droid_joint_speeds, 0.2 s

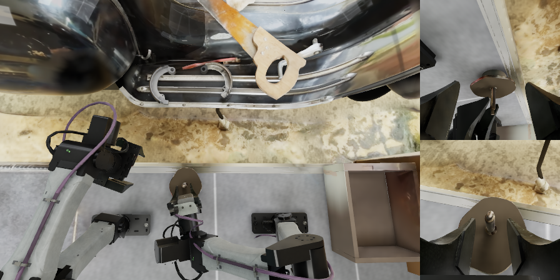R joints 95 102 52 -18 73 67, 126 58 91, 95 19 -27, 20 -98 0, 42. L joints -10 74 60 -75 0 -80, 186 210 136, 0 0 -100, 94 -35 0, 87. Camera 146 -1 824, 19 -4 -98, -1 -100 4

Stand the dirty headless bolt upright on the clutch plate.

[0.22, 0.06, 0.27, -0.89, 0.05, 0.71, 0.52, 0.00, 0.00, 0.00, 0.00, 0.00, 0.00, 0.00]
